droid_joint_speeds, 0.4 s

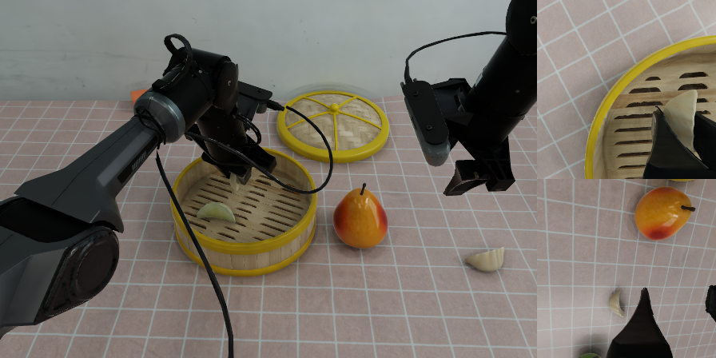R joints 10 107 -95 4 68 -87, 419 -208 166, 23 10 -97, 96 10 24, 53. L joints -25 148 -145 1 72 6, 532 59 62, 30 -12 -95, -51 -86 -6, 24. Camera 5 12 532, 74 0 -68, -1 -100 -1

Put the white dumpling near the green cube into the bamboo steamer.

[-0.27, 0.25, 0.11, -0.09, 0.01, -0.33, 0.46, 0.00, 0.01, 0.05, 0.01, -0.05, 0.00, 0.50]
